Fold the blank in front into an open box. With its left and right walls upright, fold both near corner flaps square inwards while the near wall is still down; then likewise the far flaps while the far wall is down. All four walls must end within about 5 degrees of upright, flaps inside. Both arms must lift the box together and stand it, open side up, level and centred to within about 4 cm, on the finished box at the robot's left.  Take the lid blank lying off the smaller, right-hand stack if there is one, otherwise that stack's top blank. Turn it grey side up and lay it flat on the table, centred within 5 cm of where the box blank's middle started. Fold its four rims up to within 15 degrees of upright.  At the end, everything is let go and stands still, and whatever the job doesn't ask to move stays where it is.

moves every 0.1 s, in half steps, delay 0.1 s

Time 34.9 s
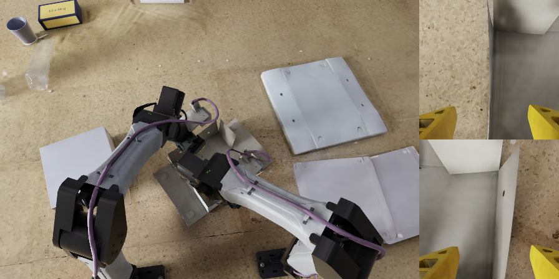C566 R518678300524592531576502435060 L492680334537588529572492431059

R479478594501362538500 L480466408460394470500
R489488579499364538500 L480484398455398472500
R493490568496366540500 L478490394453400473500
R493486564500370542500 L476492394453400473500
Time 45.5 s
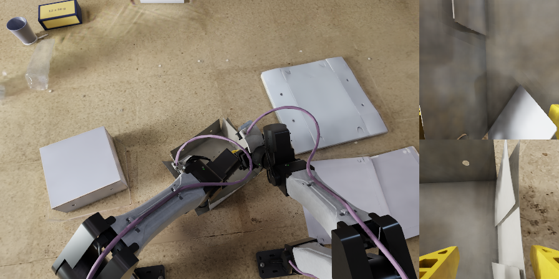C566 R523688327453570554579506561060 L493692297488598517582499558094

L500494502
L502494502
L502496502
L502496502
L502496502
L502496502
L502496502
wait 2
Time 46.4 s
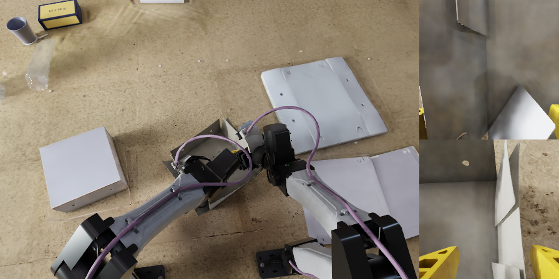C566 R523688327453570554579506561060 L492692297489598518582499558094

hold
R502502500500500500460 L499500504500502500460
R502500502500500500460 L495500505500502500460
R503500505502500500460 L491500509500502500460
R505500505502500500479 L486500510500504500460
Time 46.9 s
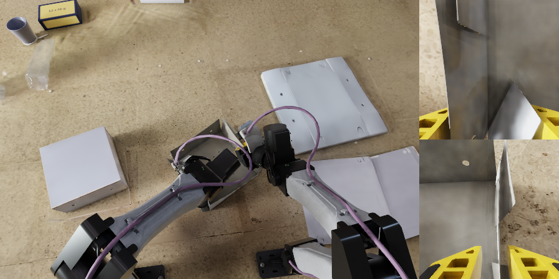C566 R523688327453570554579506561008 L492692298489598518582499558045

R505502507500500500492 L480500513500504500460
R505502507 L478500513500504500474
R503502505500500502500 L482502514500504498491
R504506501 L486504516
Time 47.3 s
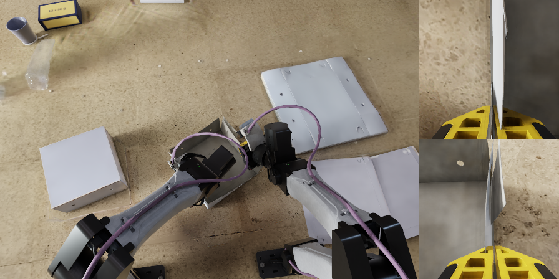C566 R524687328454569556580504560001 L490691299488598517582501557002

R502510498 L486504512500500498500
R501512494 L487504506
R499508494 L489500505500496498500
R499502496 L489496505
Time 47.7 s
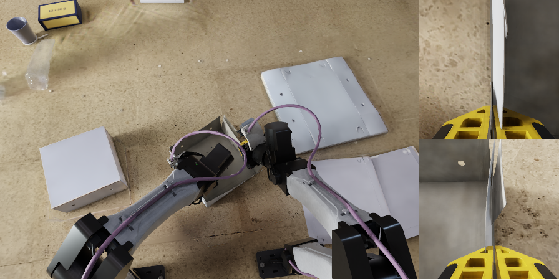C566 R524686329455569557580504559001 L489691300488598517583500556001

R506488471482496498500 L472462484491496505500
R512476445466496495500 L455428461482496514500
R506440471482496498500 L474412484491496507500
R500422498502498502500 L490416511504496499500
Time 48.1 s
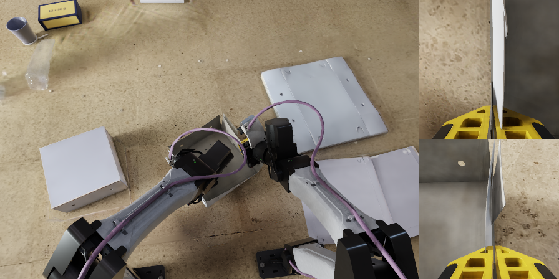C566 R524678328454570555580505560001 L489683299489598516583500556001

R500458500 L492452513
R503488496 L493480507
R503506490 L494494503
R503508490 L494496501
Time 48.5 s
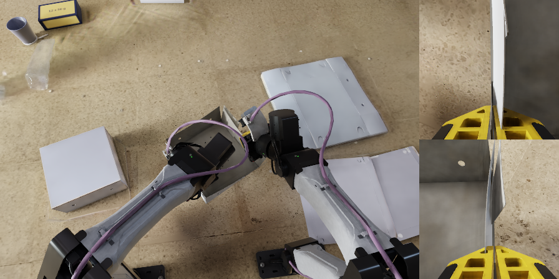C566 R524672329454568557580504560001 L489677300488598518583499556001

R503508490 L494496501
R503508490 L494496501
R503506492 L494496501
R503506492 L494496503
R503504494 L495496503
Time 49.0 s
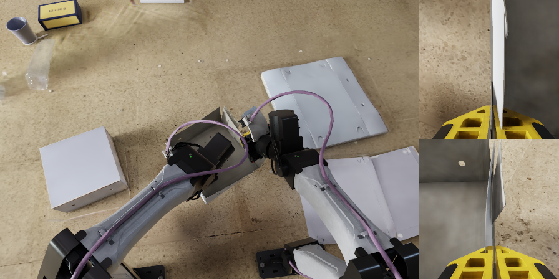C566 R524672329454569556580505560001 L489677300489598517583500556001

R503504494 L495496503
R501504494 L495496503
R487492492494500499500 L472480496498498502500
R475482490490504499500 L451464487495500505500
R440458494490508497500 L414440478493502505500
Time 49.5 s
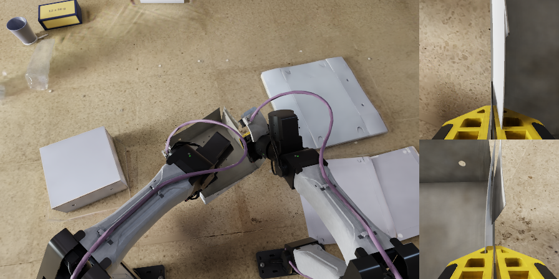C566 R522671328454570555580506560001 L487676300489598516583500556001

R418444497491512495500 L385426470491504507500
R382448504494510497500 L362438477495506505500
R363460513500510500500 L355454486497510504500
R351484510498506498500 L350478487498512502500
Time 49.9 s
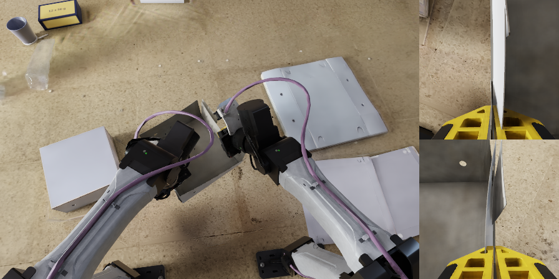C566 R504659328452569555578506562001 L469665298489598517582499558001

R350500505497504495500 L350490487496514499500
R348510505497502494500 L352500491498514498500
R348516505497500494500 L353506498502516498500
R354526504497500490500 L355514500502516498500
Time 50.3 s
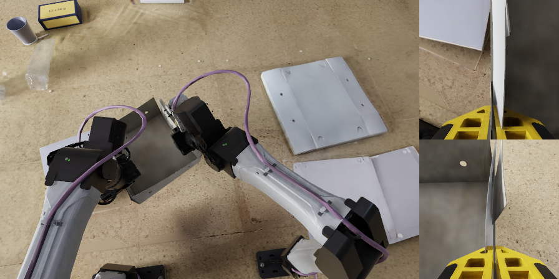C566 R470656327448568552575507566001 L437660295487598516578500562001

R358532502498498488500 L356518506504516499500
R368536504496500487500 L361520511504514499500
R376544507496500485500 L362524517504512499500
R388550509496502483500 L367526524506512499500
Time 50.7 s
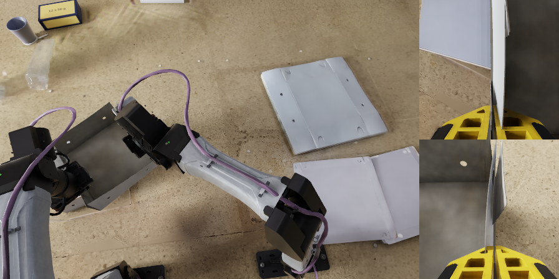C566 R443657324445569547570507571001 L412662291487598514574500568001

R396550510496502483500 L369522526508510501500
R419544513499504490500 L393524528508508503500
R439544516503504492500 L415526531508504503500
R469540520505506497500 L449530533508504503500
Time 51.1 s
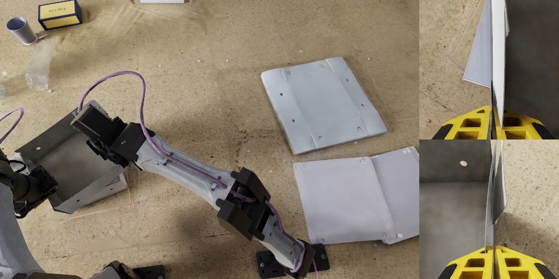C566 R424661324444570545567507573001 L395665289487598513572501570001

R478532525506506501500 L465532534510502503500
R493534521505506497500 L480530529508502501500
R501540518503506494500 L487532524506502499500
R504540517503506494500 L489532523
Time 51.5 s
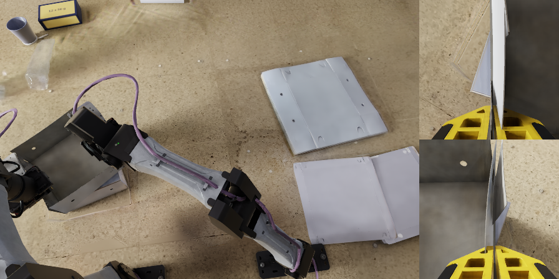C566 R422662324443569545567507573001 L392666290486598513572501570001

R504538517503506494500 L491528523
R504536517503506494500 L491526523
R506534517503506494500 L491524523
R506534517503506494500 L491524523
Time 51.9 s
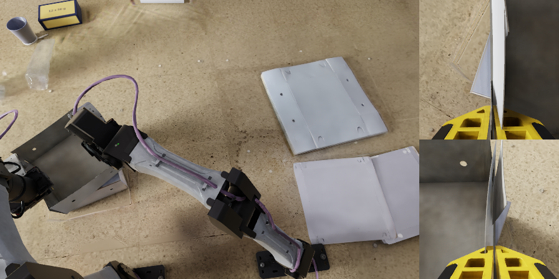C566 R422662324443569545567507573001 L392667290486598513572501570001

R506534517501506494500 L491524523
R506530515501504494500 L491520521
R504524513501504494500 L492514517
R505518509 L494506511
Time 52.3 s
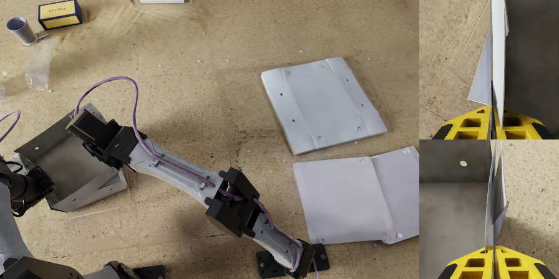C566 R421665325445569547569506572001 L391670292487598514573500568001

R507512507 L497500508
R507510505 L499496506
R508510503 L499496504
R508510503 L499496504
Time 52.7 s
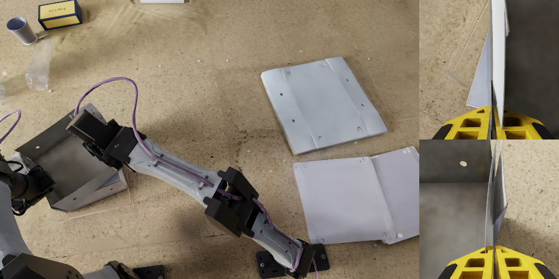C566 R421665326445569548569505572001 L391670292487598515573499568001

R508510501 L499496504
R506510501 L500496502
R506510501 L500496502
R506510501499500496540 L500496502502498500540
R506510501499500496540 L500496502500498500540
R500504498500500500537 L500498498498502500525
R486488488501498506513 L507500493494506499500
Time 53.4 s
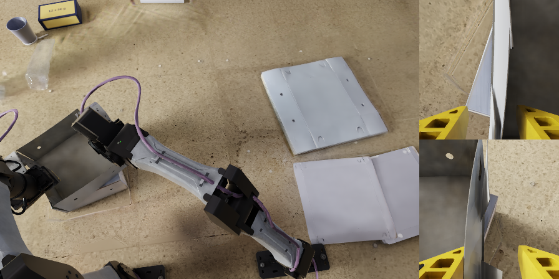C566 R426670329450573547571503570045 L390670293486597518570497571040

R478476485503496508507 L509500493494506499500
R476470485505496511500 L507500493494506499500
R478470487505496511500 L507500493494506499500
R481472493503498510500 L505500493494506499500
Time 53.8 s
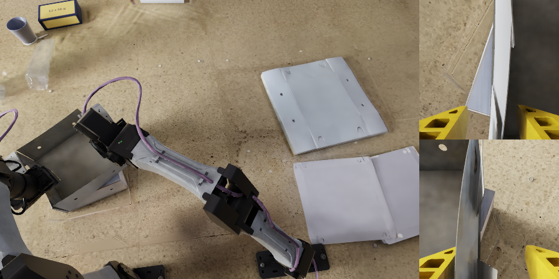C566 R424670327450573547570503571051 L390670293487598517571497571040

R490474501503500508500 L503502494
R495478505501500506500 L503502496
R502466500 L500490498
R509456493 L500478500
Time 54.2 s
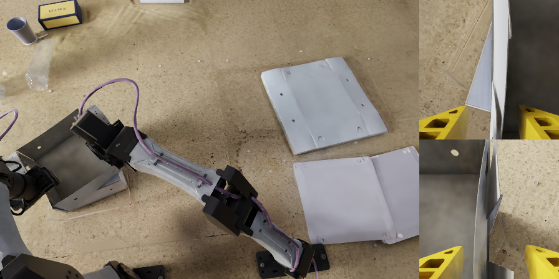C566 R423668327448571547570503572051 L391669292488598516572498569040

R523440481 L498450500
R536418471 L498434498
R561398454498502500500 L503438496
R583396441497504494500 L507452491
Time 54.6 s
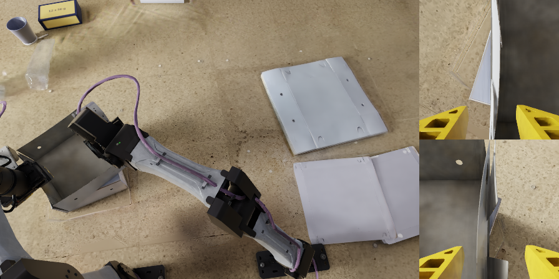C566 R425659325446569548570504572051 L389658294485597519572498569040

R617418460498516498500 L510482487493498495500
R641444487499528504500 L510500489493498495500
R680488511498540500500 L507508491495498495500
R698504530498544498500 L503506496
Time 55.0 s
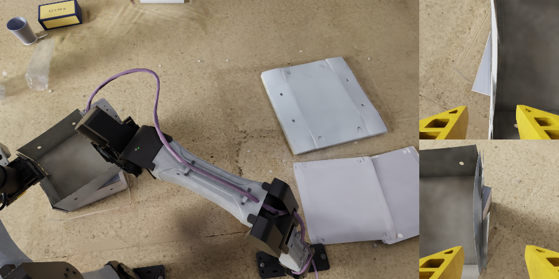C566 R444648318450570551574505567051 L391655293487598517572498569040

R713514538497548495500 L500506498
R714518532495546493500 L500506500
R709516523495542493500
R705518518497540494500
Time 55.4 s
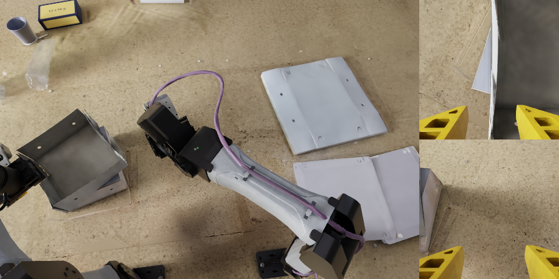C566 R478650323465572559588504547051 L391656293487598516572498569040

R704522516495538491500
R704526514493538491500
R710536503480560487500
R718552488466582485500
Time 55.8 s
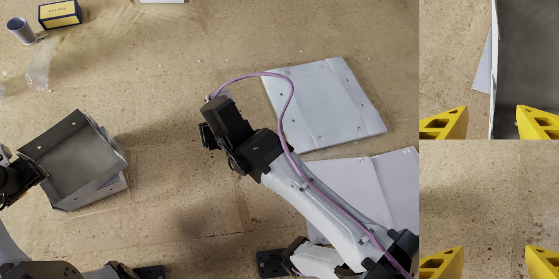C566 R511650329482573566597504523051 L391656293487598516572498569040

R711560477458598486500
R710562471454608485500
R701552476454608485500
R690542482456606486500
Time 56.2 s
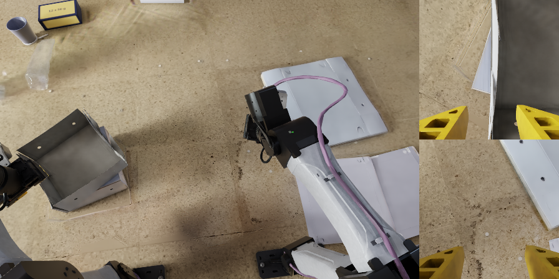C566 R542656331516584552596500471051 L391656292487598516572498570040

R687542476458604486500
R685544463458602486500
R681548448458600486500
R678550442458600486500
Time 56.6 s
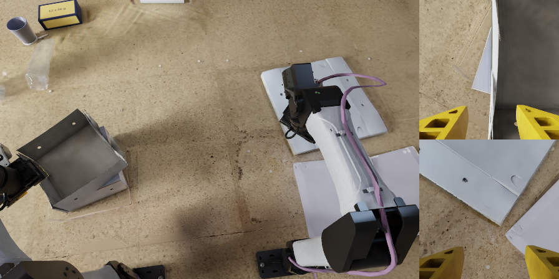C566 R572662333539589522567488427051 L391656293487598516572498570040

R673548429453600487500
R667546420449600487500
R651552434457588490500
R632560450465576491500
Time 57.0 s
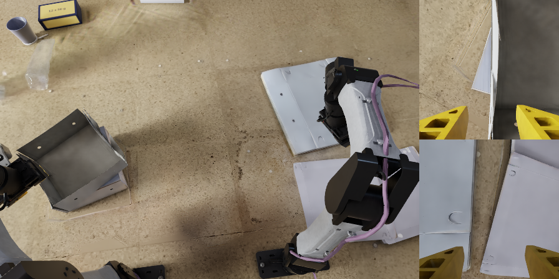C566 R601671330544589486522474406051 L391656293487598516572498570040

R578558460472544496500
R535552466476518499500
R505530464480502501500
R496516469482498501500
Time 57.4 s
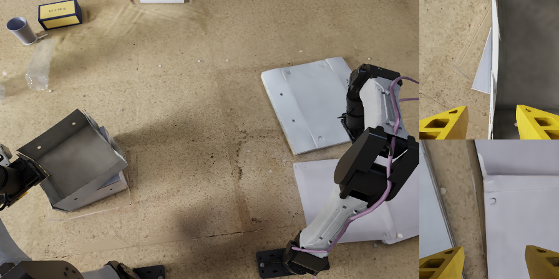C566 R613679329541587474504470405051 L391656293487598516572498570040

R494512469480498501500
R495508467480498501500
R495508467480498501500
R495508467480498501500
R494508469480498501500
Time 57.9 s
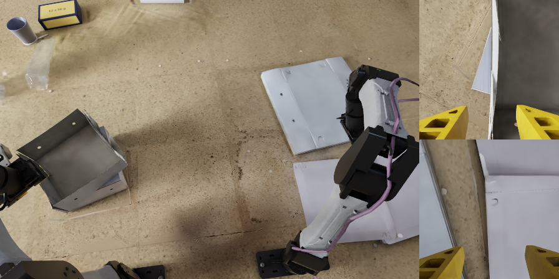C566 R613680329541587474503470405051 L391656293487598516572498570040

R494508473484498502500
R495506481488498502500
R497504490494500501500
hold
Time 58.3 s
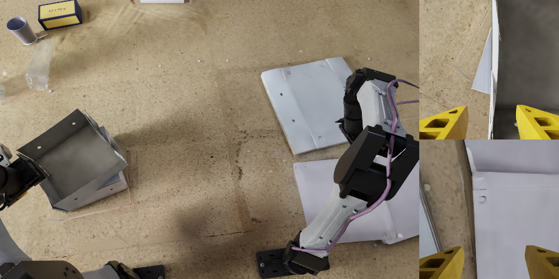C566 R612681325541585467504462407051 L391656293487598516572498570040

hold
hold
hold
R502514502496500497481
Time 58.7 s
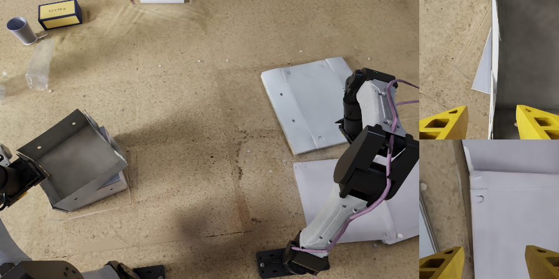C566 R612681325541585467504462408051 L391656293487598516572498570040

R506528501492502497481
R508554497484502496489
R511572495479504493500
R509570495478504495500
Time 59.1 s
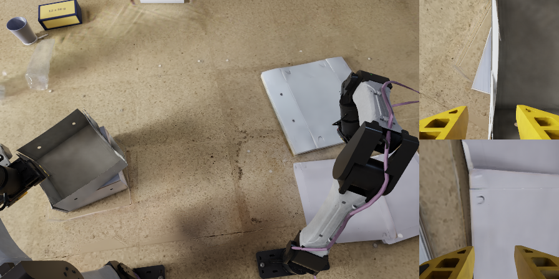C566 R613686324541582461505455411033 L391656293487598516572498570040

R505560495480504495500
R504540499486504496500
R506524501491504495500
R506510497491504495500
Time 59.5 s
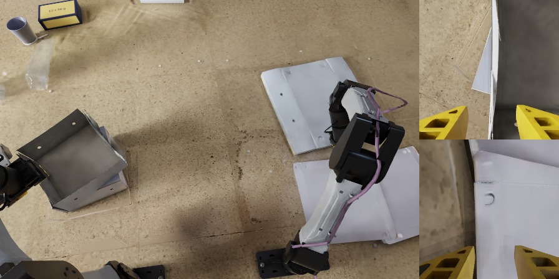C566 R613699322541576450504443418033 L391656293487598516572498570040

R505502491487504494500
R503500492490504497500
R503502496494502497500
hold
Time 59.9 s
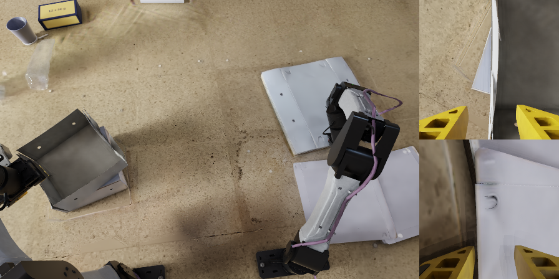C566 R614700320542572445504438422033 L391656293487598516572498570040

R501498504
R501498504
R501498504
R501496504
R501496504
R501496504
hold
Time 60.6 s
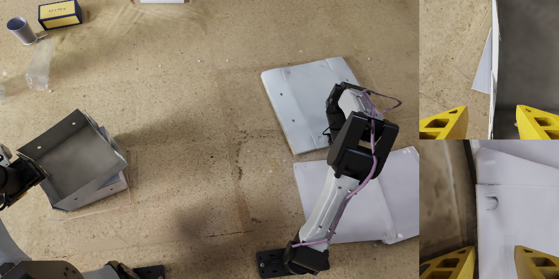C566 R614700321542572445503438422033 L391656293487598516572498570040

hold
hold
hold
hold
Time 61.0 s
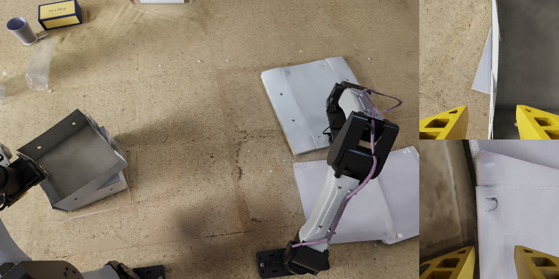C566 R614700321542572445502438421033 L391656293487598516572498570040

R500502498500500500495
R498502498500500500495
R500502498500500500494
R501504496500500500494
R499504496500500500494
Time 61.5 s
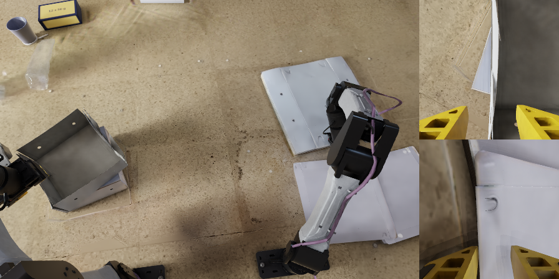C566 R614700321542572445502439421024 L391656293487598516572498570040

R498504498500500500494
R498504498500500500494
R501504496500500500494
R499502496500500500494
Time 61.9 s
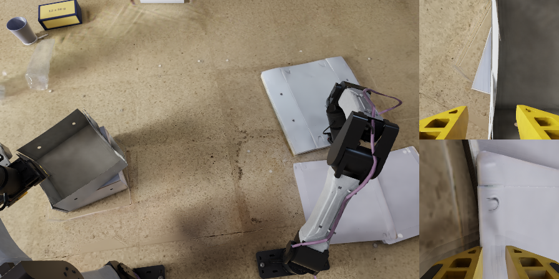C566 R614700321542572445502439421016 L391656293487598516572498570040

R500502498500500500494
R500500498500500500495
R500500500500502500495
R500502498502502502495
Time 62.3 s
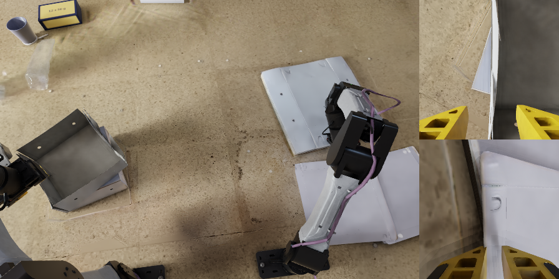C566 R614700321544571445503437422010 L391656293487598516572498570040

R500504500504504503495
R498502502505504505495
R496498501507506505495
R494480501509506505495
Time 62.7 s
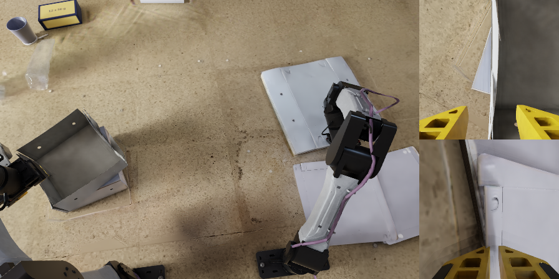C566 R614699320545569444503436423007 L391656293487598516572498570040

R494462499511504506495
R492454497513504506507
R492446497515504506500
R494456499513506506500
R496470499509506505500
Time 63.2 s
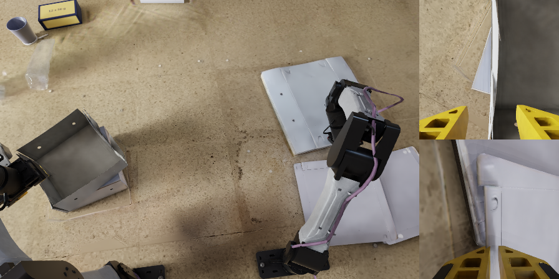C566 R613695320545571446503438422006 L391656293487598516572498570040

R496480499507504505500
R498482500507504505500
R498482500507504505500
R498482500507504505500
R498482500505504505500
R496486501506504503500
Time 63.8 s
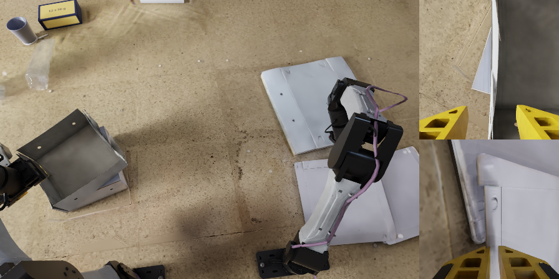C566 R613693320544573447503440420006 L391656293487598516572498570040

R498492502
R497496504
R499498506
R501500506
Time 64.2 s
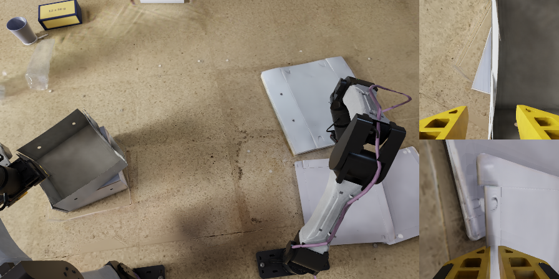C566 R613692320542573447503440420006 L391656293487598516572498570040

R501500504
R501502504
R501502504
R502502502
R502502502
R502502502
R502502502
R502502502
R502502502
R502502502
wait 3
R500488498502498500500
R499472494504498503500
R494444483510498503500
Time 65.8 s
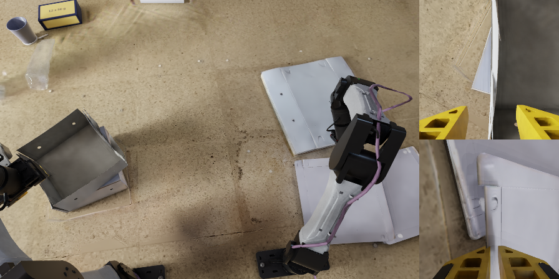C566 R613691320542574448503442419006 L391656293487598516572498570040

R492420473511496506500
R490404456513494508500
R491398446513492510500
R490396424511492512500
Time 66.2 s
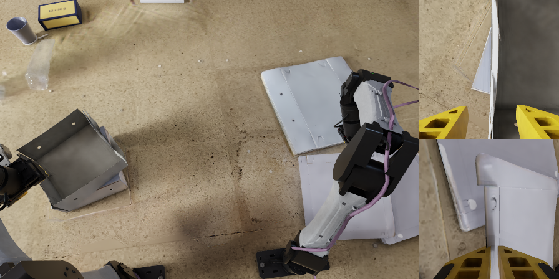C566 R612676318543581460502454411005 L391656293487598516572498570040

R490396412509490511500
R489388402513486510500
R491380402517482506507
R499368421529480494500
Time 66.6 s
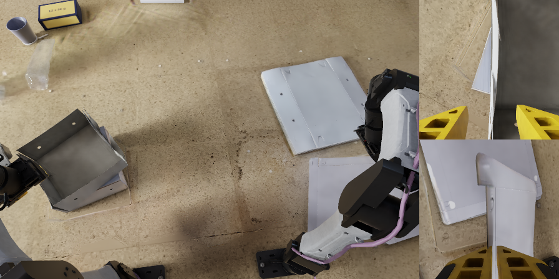C566 R613659308544586472504468405003 L391656293487598516572498570040

R504360442538480485507
R511364467541480481500
R500500500500500500507
R500500500500500500500
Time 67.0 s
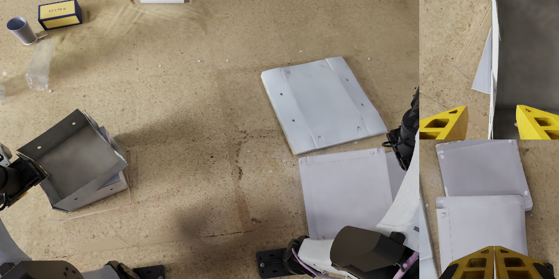C566 R613634298553585496506492400000 L391656293487598516572498570040

R499532504489500507500
R502508498
R500500498
hold
